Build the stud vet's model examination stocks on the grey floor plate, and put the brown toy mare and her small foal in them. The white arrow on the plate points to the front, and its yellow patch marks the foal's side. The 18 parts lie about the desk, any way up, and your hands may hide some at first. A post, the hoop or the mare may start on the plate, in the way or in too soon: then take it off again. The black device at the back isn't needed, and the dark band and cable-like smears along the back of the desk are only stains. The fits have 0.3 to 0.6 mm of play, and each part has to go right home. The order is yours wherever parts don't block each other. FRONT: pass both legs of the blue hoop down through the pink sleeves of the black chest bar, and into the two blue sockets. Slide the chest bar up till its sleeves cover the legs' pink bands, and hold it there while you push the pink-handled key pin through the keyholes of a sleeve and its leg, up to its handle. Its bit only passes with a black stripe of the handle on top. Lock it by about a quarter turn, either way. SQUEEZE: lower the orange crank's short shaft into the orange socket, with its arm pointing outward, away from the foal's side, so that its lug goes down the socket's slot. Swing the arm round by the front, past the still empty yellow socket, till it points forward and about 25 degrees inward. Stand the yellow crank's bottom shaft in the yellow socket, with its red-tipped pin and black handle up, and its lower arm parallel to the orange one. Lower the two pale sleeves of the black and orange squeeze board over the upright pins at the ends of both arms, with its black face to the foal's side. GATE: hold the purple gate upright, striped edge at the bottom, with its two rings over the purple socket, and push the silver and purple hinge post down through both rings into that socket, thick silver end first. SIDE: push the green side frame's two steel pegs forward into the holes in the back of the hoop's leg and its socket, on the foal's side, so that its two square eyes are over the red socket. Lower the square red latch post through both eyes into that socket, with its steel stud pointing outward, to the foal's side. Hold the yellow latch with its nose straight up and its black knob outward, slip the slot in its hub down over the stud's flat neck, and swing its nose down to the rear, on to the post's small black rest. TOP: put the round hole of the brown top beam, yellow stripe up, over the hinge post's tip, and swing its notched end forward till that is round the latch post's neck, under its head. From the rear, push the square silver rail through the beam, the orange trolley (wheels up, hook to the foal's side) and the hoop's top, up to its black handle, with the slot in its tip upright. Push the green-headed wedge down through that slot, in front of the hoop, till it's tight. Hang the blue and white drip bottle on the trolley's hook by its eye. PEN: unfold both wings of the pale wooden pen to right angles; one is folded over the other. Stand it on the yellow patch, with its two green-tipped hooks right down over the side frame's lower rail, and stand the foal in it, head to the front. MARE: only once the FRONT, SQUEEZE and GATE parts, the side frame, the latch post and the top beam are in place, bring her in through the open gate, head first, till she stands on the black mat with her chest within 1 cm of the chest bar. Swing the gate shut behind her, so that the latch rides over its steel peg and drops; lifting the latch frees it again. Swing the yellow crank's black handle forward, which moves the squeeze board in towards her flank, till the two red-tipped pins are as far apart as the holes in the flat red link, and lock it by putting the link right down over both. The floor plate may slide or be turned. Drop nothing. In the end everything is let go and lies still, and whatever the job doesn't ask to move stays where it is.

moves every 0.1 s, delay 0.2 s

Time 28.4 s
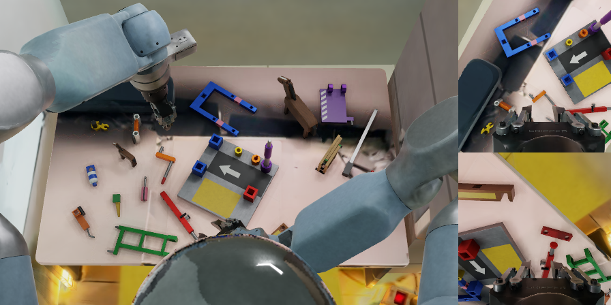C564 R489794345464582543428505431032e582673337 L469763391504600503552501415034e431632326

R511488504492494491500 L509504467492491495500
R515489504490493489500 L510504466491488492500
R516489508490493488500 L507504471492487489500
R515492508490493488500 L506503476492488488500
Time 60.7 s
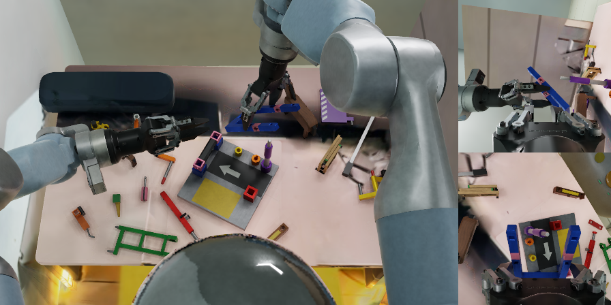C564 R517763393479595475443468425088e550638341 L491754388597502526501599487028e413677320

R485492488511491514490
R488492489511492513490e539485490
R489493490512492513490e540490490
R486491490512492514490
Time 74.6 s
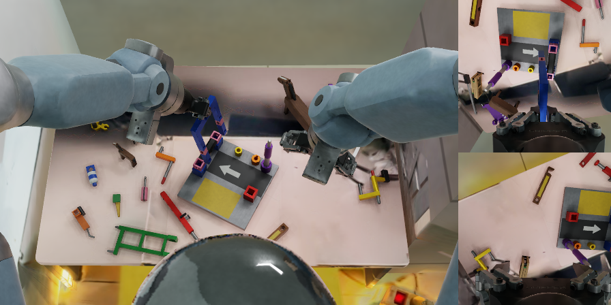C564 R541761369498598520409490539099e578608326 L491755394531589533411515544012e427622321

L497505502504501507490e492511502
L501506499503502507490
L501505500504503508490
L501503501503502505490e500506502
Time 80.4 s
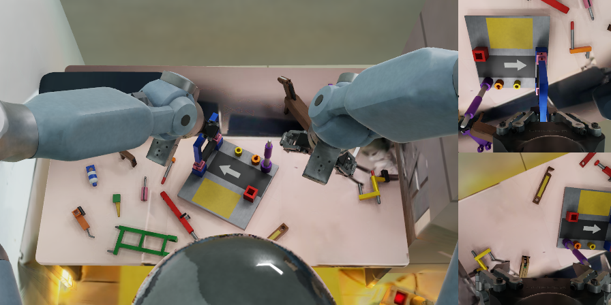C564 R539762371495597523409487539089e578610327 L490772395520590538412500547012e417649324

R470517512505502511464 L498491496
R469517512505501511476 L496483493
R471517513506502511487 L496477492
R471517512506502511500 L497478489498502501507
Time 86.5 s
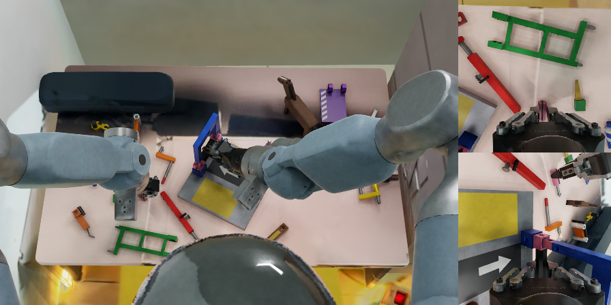C564 R488794392446569548438429533018e573664341 L453804370500598519400500499013e414653323

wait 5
R501497500 L501486500
R501494500 L501473500
R500492500 L510471501501506500490
R500492500 L520478499501512500490
R500491500 L528485497500516500490
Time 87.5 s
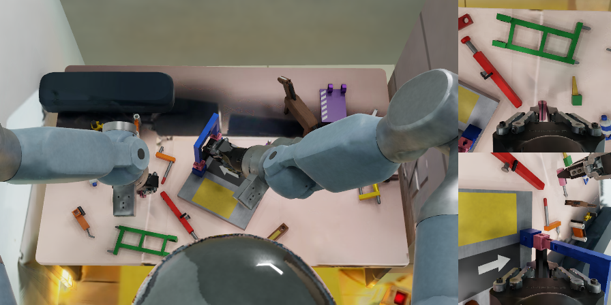C564 R488792392446569548438429533018e574663341 L454797370500598519400500502013e415650323

R500491500 L530488498500518500490
R500495501 L528490499500516500490
R500498501 L522492499500513500490e503500501
L518494500500511500490e498503500
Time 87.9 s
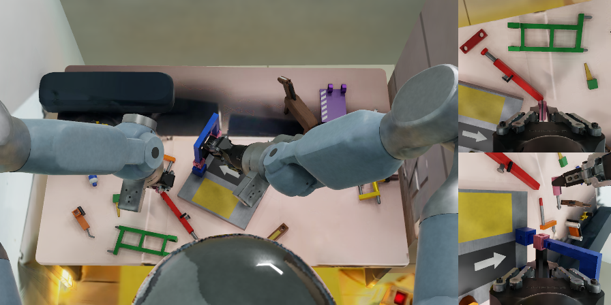C564 R488790392446569548438429533018e574661341 L467792369505598518404500528013e418645324

L511497499500505499490
L509497500500504499490
L509497500500506500490
L510496500501506500490
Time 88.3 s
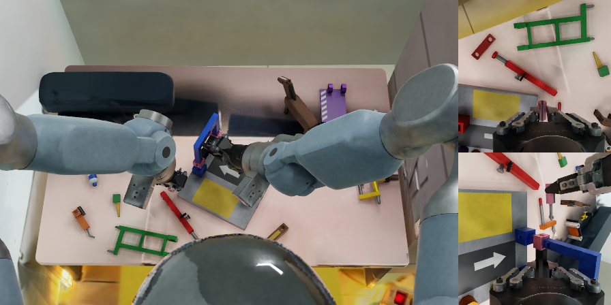C564 R488790392446569548438429533018e574661341 L471790369507598517407500537013e419646325

L508496502501504500490e495505499
L507496501500504500490e492507498
L508498500500503499490
Re505502498 L507498501500503499490
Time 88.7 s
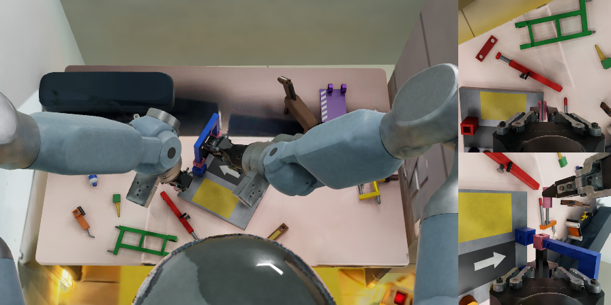C564 R488790392447569548438429533018e575661341 L475789369508598517410500543013e419646325

Re505503498 L506498500500504500490
L504498501
L502498501e496503499
L500498502e495503499
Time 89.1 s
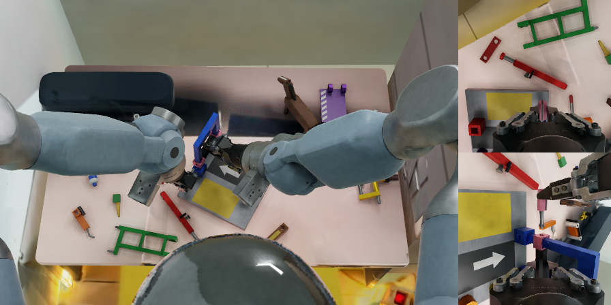C564 R488789392446569548438429533018e576661340 L477789369509598516412500547013e419647325

hold
hold
hold
hold
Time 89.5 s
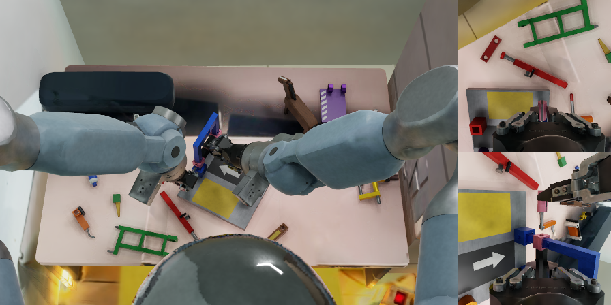C564 R488790392446569548438429533018e576661340 L477789369509598516412500547013e418648325

R501501500
hold
hold
hold
hold
L501501501
L502501503501500499490
L502501503
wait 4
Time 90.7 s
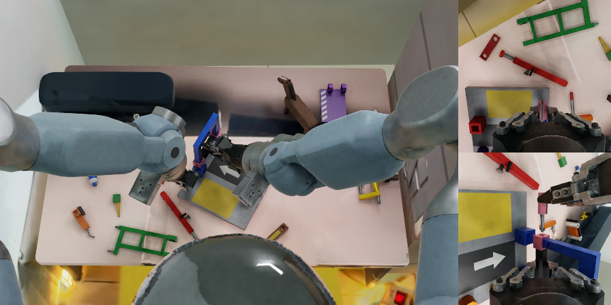C564 R488790392446569548438429533018e576661340 L477789370510598517412500547013e418648325

L501500502
L501500503
L502500503
L503500502
L503500502
L502499503
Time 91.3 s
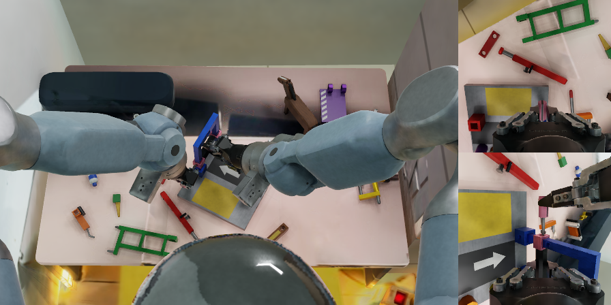C564 R488790392446569548438429533018e576661340 L477789371510598517412500547013e419648325

L502499503e498505500
L502499504e497506500
L503499505
L503499505
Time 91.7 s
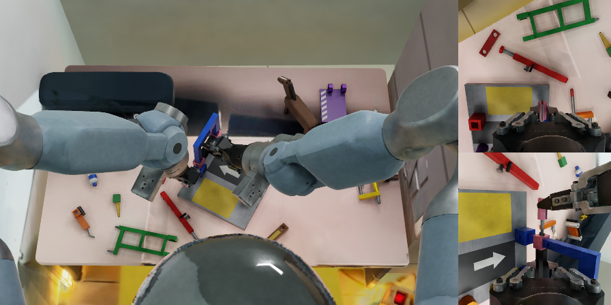C564 R488790392446569548438429533018e576661340 L478789372510598517412501547013e419649325

L503499505
L503499504
L502499504
L502499504
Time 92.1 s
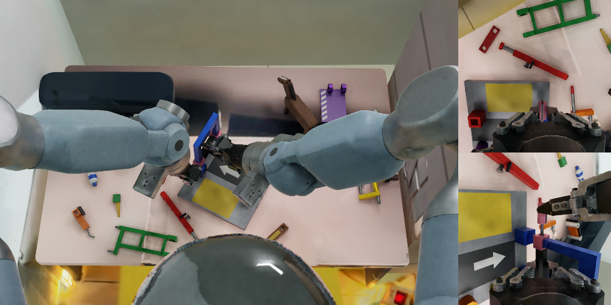C564 R488790392446569548438429533018e576661340 L479789373510598517412501547013e419650325

L503499504
L503499504
L502499504
L502499504
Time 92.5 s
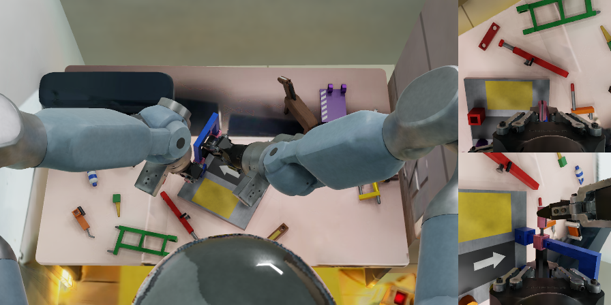C564 R488790392446569548438429533018e576661340 L479789375510598517412501547013e420651325

L503499505
L503499505
L502499504
L502499504
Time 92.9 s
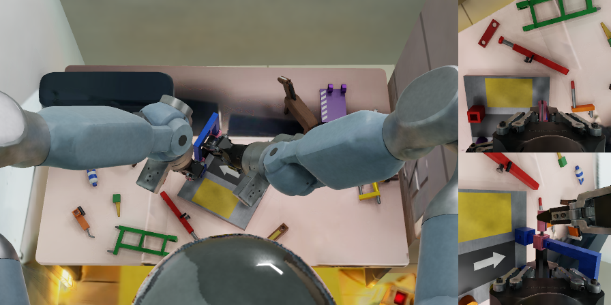C564 R488790392446569548438429533018e576661340 L480789376510598517412501547013e421651326

L502499504
L503499504
L502499503
L501499502e498504499
